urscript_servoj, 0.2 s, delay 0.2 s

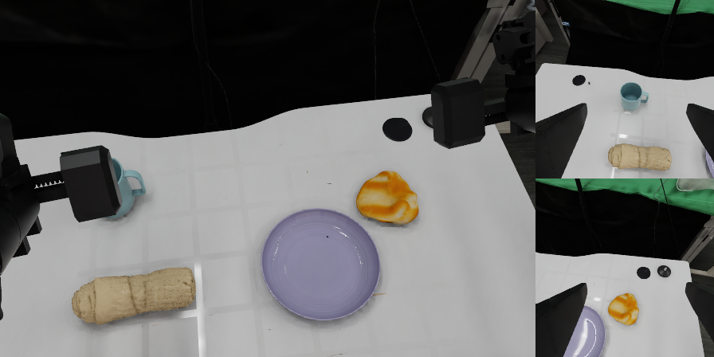R joints 0 69 74 -45 0 -1, 347 -245 373, 77 1 -64, 2 -100 1, 86. L joints 0 69 73 -44 -1 0, 349 251 369, 77 2 -64, 1 -100 -1, 86. Camera 33 77 801, 51 -12 -85, -23 -97 0
servoj([0.0083, 1.2010, 1.2830, -0.7797, -0.0043, -0.0172]) # right
rq_move(0) # right
servoj([-0.0016, 1.1982, 1.2707, -0.7655, -0.0157, -0.0007]) # left
rq_move(0) # left

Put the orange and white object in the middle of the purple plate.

servoj([-0.0319, 1.2559, 1.2069, -0.7530, -0.0609, -0.1222]) # right
